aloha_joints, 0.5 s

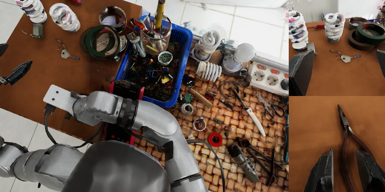R joints -98 23 53 26 82 66 -20, 123 252 113, -1 61 -79, 100 1 -1, 29. L joints 22 55 86 -8 -33 52 -72, 181 393 234, 94 -19 -27, -19 -98 1, 80. Camera 112 6 689, 20 8 -98, 38 -92 0
[0.387, 0.962, 1.494, -0.141, -0.583, 0.909, -1.250, 1.00, -1.711, 0.402, 0.932, 0.446, 1.430, 1.156, -0.343, 0.36]

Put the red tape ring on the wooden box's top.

[0.387, 0.962, 1.494, -0.141, -0.583, 0.909, -1.250, 1.00, -1.747, 0.282, 0.753, 0.301, 1.627, 1.334, -0.522, 0.37]
